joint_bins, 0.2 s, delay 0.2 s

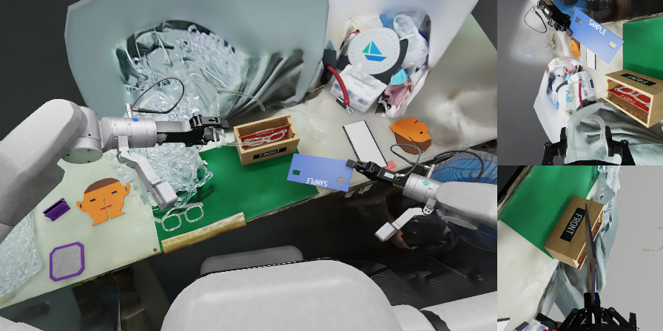R joints -18 114 -40 -114 -36 -2 -46, 344 -286 181, 63 69 -37, 2 46 89, 2. L joints -101 62 101 -105 1 -38 -23, 417 45 317, 15 -87 -46, -3 46 -89, 46. Camera 119 20 844, 37 -5 -93, -15 -99 0

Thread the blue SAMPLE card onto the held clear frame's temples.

145 122 122 129 119 116 138 0 128 125 126 130 139 123 133 0
